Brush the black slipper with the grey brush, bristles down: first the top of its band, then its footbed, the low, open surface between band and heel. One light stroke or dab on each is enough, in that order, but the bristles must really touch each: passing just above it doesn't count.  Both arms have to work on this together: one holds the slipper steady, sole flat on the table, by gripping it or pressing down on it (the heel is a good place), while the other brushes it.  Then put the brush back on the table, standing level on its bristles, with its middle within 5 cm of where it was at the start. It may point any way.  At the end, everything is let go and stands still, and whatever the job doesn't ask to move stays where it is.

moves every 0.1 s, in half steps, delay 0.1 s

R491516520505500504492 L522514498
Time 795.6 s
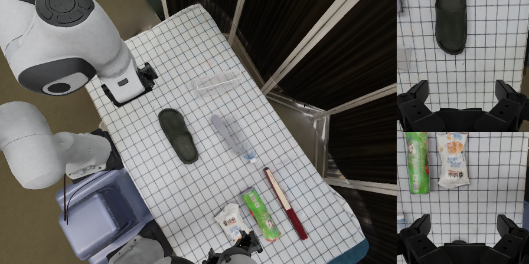C581 R517642197500600500413500451085e414557138 L451642304499600502413500451085e350558245

R483532538509500511492 L544526495
R468562574517500520480 L584552488500498500492
R457590599521500527486 L616576483499496503492
R450610617525498534473 L641594477498494504490
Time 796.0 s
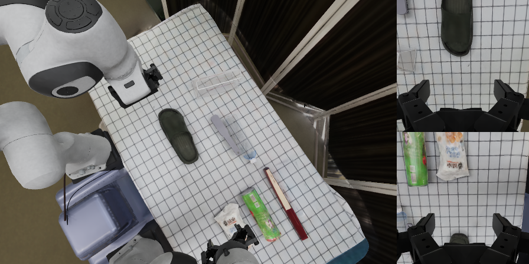C581 R514646204493600507413498452065e418556139 L459646304501600504413503452077e357556248

R448620623526498535482 L657602477497494507494
R450622625527498537468 L665602479494494506491
R450622622529498536476 L669602481494494506494
R452622621529500536469 L670602483494492506491
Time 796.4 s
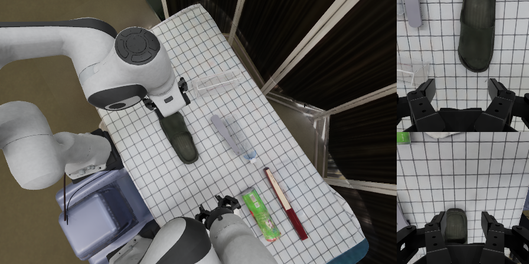C581 R506660221478595520414491450042e430552144 L476658301500600505413503451067e374551256

R454622620526500535478 L668604484496492505494
R458624615525498534476 L661608488498494504493
R466624612523498530485 L654610491500494504500
R477626601520498525485 L634616493500494504500
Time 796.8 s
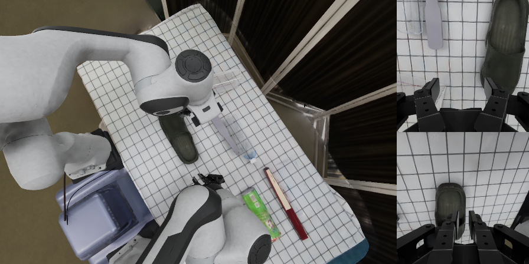C581 R495678241459584536417482448009e449551159 L500673297499600503415501448056e401553268

R484630589516498523491 L619620495500494504500
R492616568512498516500 L595608498
R497602553509498511500 L574592502
R501570537506498506500 L551560504
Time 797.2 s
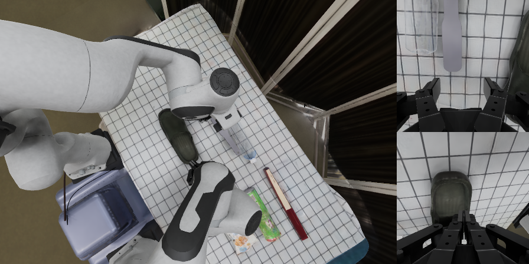C581 R491694250451576542419477446001e462554174 L513689296498600502415499447056e418559275

R504540526 L534530505
R504520518 L523510507
R502508515 L518500506
R499506510 L513500506
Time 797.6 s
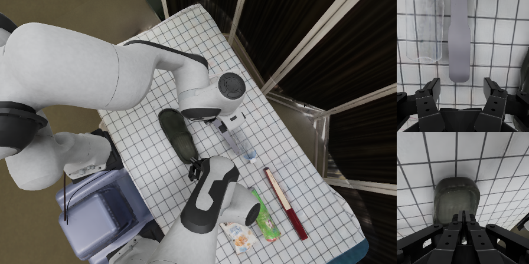C581 R492698253450575543419477445001e467557180 L516693296497600502416499446056e423562278

R498506508 L510502505
R497508507 L509504504
R498508504 L505506501
R499508503 L504506500
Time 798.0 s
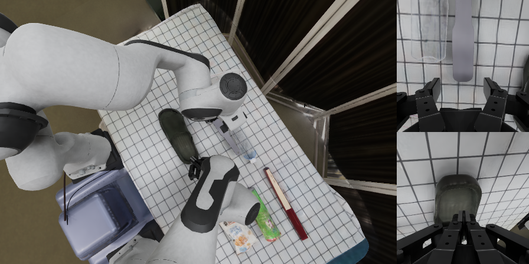C581 R492698253450575543420477445001e467557181 L517692296498600503416500446056e424563278

R503506501 L503506501
R503502501
hold
hold
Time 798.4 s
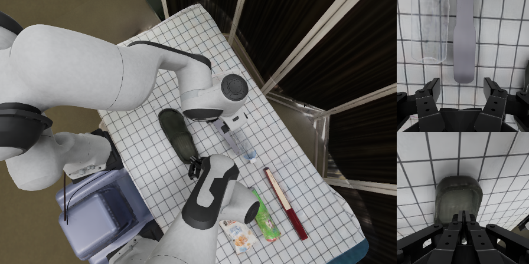C581 R492699254450575543420477445001e467558181 L518693296497600503416500446056e425563278

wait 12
R494516501 L495516496500504500500
R489534505497502499499 L495534491500506500500
R488552503 L495556491500508500500
R487566501 L495574491499506498500
R490564499 L497578495
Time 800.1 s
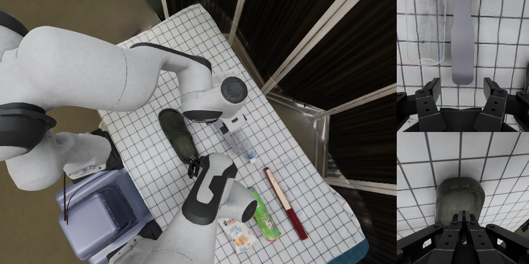C581 R491703254451576543419478446001e468559184 L517698296497600504415499448056e427565278

R497558499 L500574500
R503544505 L501558502
R507532507 L504544502
R505524509 L507526503
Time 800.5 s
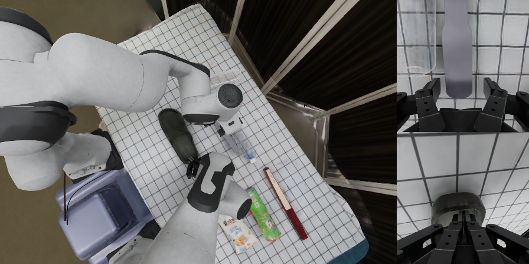C581 R489709253450576542419477446001e471562187 L516706295496600503414498449056e431568280

R505522509 L507516503
R504522507 L508508502501500497494
R503524505 L508506502501500497494
R505520504 L508506502501500497494
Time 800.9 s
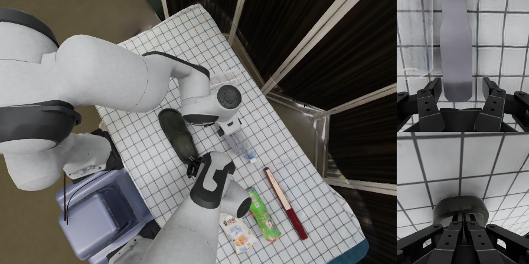C581 R490711254450576543419477446001e472563189 L516708295496600503414498449050e432569280

R505518504 L508506502
R504516502 L507506503
R504516502 L504506502
R504516502 L503506501499498498460
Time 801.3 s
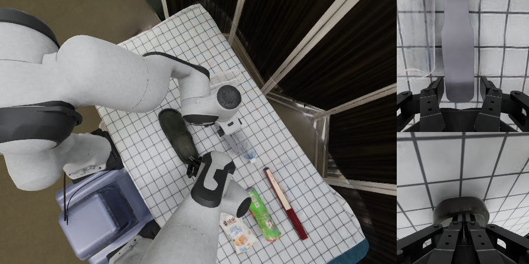C581 R490711254450576543419477446001e472563189 L516708295497600503414499449047e432569280

R504514502 L503504501500500500460
R504512502 L503502501500500500460
R504512502 L500500500500500500465
R504512502 L500500500500500500465
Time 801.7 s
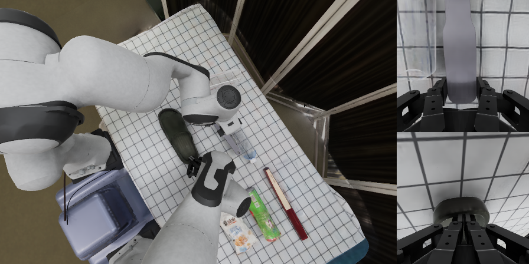C581 R490711254450576543419477446001e473563190 L517709296498600503414500449035e432569281

R504512502 L500500500500500500465
R504512502
R504512502
R504512502
R504512502
R504512502
R504512502
R503512501 L487482506497504499490
R503514501 L474462511495510499490
R503514501 L453430519491520496490
R503516501 L431400526485526495490
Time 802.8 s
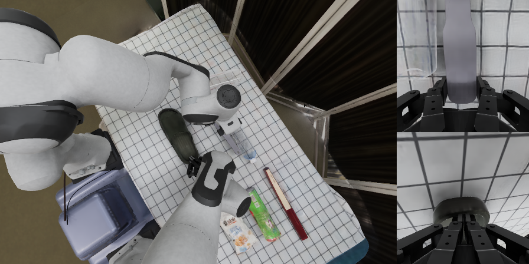C581 R490712254450576543419477446001e473564190 L517708297498600503413500451035e431568281

R503516501 L409378527482532494490
R503516501 L392368526484538496490
R503518501 L370384514486550497490
R503518501 L354404502492558498490
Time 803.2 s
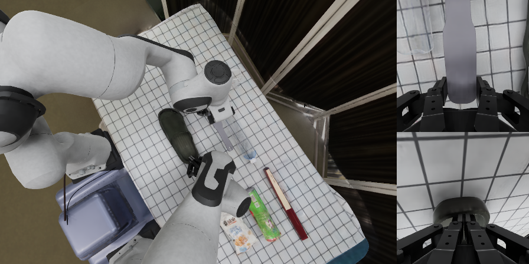C581 R490712254450576543419477446001e473564190 L508692304502600495405500467035e418560279

R503518501 L338444484497568499490
R503518501 L331474472502574499490
R503518501 L328498464504578500490
R503518501 L330510463506580499490
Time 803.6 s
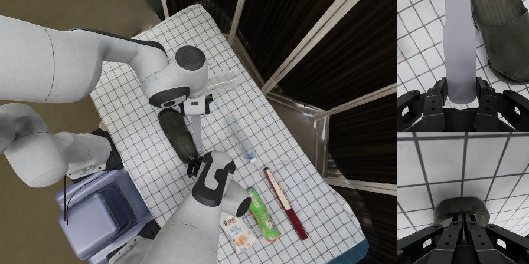C581 R490712254450575543419478446001e473564190 L491686304500600494400500497035e405554273

R503518501 L357522470508566498490
R503518501 L383528473507552496490
R503518501 L422532480505532497490
R503518501 L454534481502520496490
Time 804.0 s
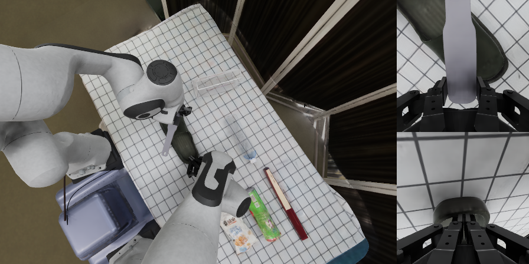C581 R490712254450575543419478446001e473564190 L472691300499600498405499530035e396551266

R503518501 L476526477501512497490
R503518501 L491520470499508498490
R503518501 L500516465
R503518501 L502512461
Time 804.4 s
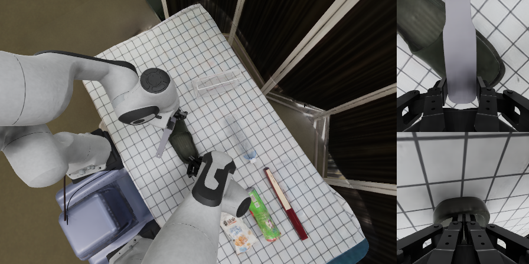C581 R490712254450575543419478446001e473564190 L471694297500600499406500534035e396551266

R503518501 L504510460
R503518501 L505508462
R503518501 L501506471
R503518501 L496506479
